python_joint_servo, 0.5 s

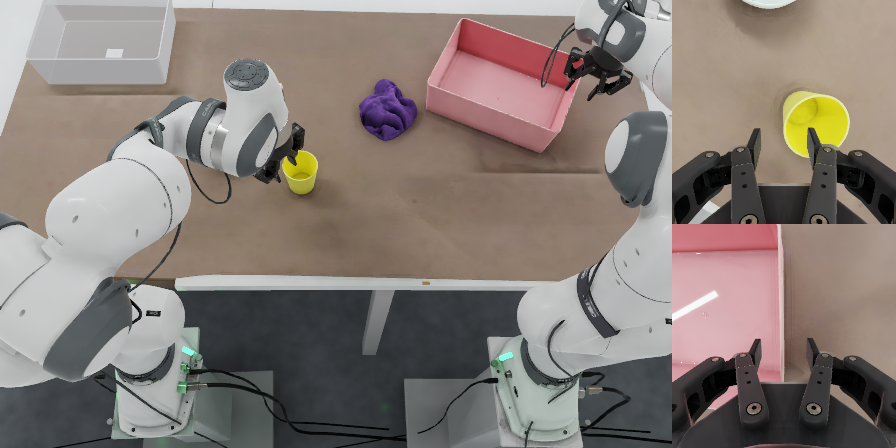R joints -6 6 -10 -116 9 122 7, 566 -521 126, 5 11 -99, -44 -89 -12, 51. L joints -4 -25 -36 -148 -21 134 -72, 357 137 111, 12 -9 -99, 74 -65 15, 47. Camera -276 30 1121, 45 0 -89, 1 -100 1
right.servo_j([-0.100, 0.106, -0.170, -2.021, 0.156, 2.134, 0.126])
right.gripper.move(0.051)
left.servo_j([-0.077, -0.433, -0.630, -2.580, -0.362, 2.346, -1.248])
left.gripper.move(0.047)

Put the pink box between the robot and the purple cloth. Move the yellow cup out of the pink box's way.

right.servo_j([-0.094, 0.181, -0.160, -2.055, 0.178, 2.233, 0.106])
right.gripper.move(0.010)
left.servo_j([-0.056, -0.287, -0.685, -2.604, -0.306, 2.499, -1.302])
left.gripper.move(0.007)
